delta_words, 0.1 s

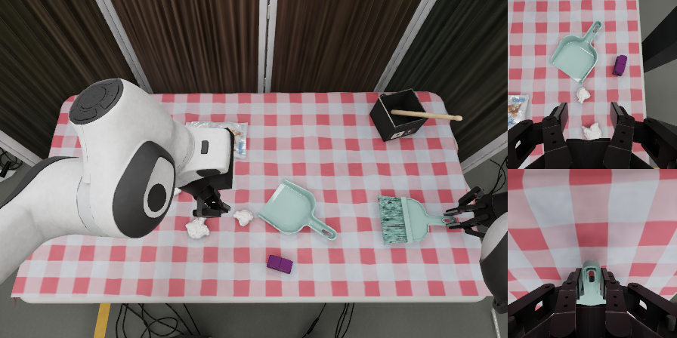R 503 840 214, -53 84 2, -3 0 -100, 23. L -65 611 210, 34 94 -1, -2 0 -100, 51. Camera 890, -1 92 39, 100 1 0

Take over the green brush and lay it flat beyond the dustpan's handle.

R right 2 down 8 away 1 tipaway 0 close 23 L right 0 open 1
